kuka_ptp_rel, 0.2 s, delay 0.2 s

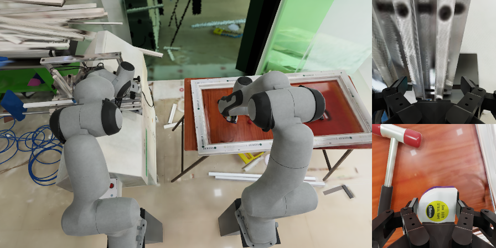R joints 0 29 0 -128 0 157 66, 539 -308 98, 0 0 -100, -93 36 0, 58. L joints 1 39 -2 -97 36 131 20, 666 381 157, 0 43 -90, -100 0 0, 85. Camera -116 11 1231, 49 -2 -87, -9 -100 -2

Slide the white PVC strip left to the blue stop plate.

R: PTP_REL {A1 -2.53, A2 -0.17, A3 0.00, A4 -0.29, A5 -0.21, A6 0.06, A7 -4.60}
R: GRIP(17.7)
L: PTP_REL {A1 -0.69, A2 -7.36, A3 1.00, A4 -9.97, A5 3.05, A6 6.85, A7 -5.41}
